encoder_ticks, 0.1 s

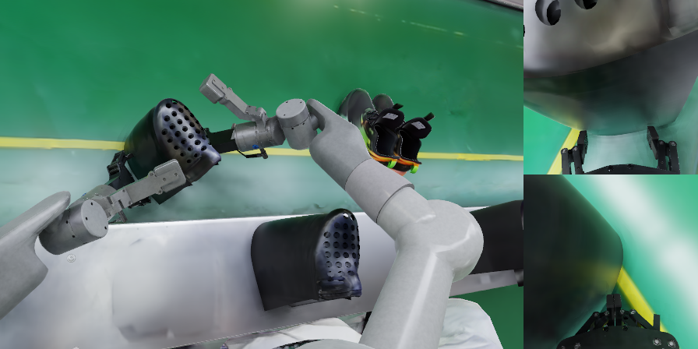R joints 87 42 -127 -63 83 17 48, 496 -181 7, 7 62 -78, 81 -49 -32, 0. L joints -25 21 55 -100 -10 44 -13, 439 -80 13, 51 -60 -62, -85 -47 -24, 70. Camera 157 203 926, 26 -51 -82, -16 -86 49
3041,2521,605,1328,2993,2238,2589,0,1769,2285,2670,913,1932,2546,1901,70

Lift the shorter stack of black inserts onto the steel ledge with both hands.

2991,2453,607,1482,2969,2166,2755,0,1760,2280,2672,929,1934,2538,1894,70
